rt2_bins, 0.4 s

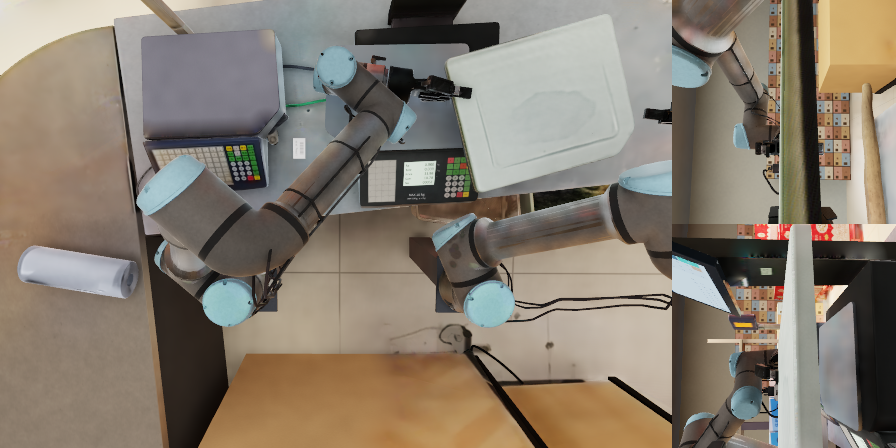R 435 -621 289, 13 99 -7, -1 -7 -100, 87. L 471 -221 274, -14 -99 6, -1 -5 -100, 21. Camera 274 35 1255, -8 2 -100, 0 -100 -2

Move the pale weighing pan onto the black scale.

0 129 136 126 132 128 135 20 128 128 128 128 128 128 255
